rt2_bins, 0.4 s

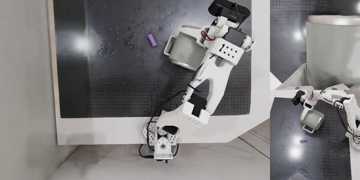R 237 -122 69, 12 -4 -99, 40 92 1, 86. Camera 150 31 563, -8 8 -99, -3 -100 -8

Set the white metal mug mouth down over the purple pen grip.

0 129 140 148 110 95 136 153
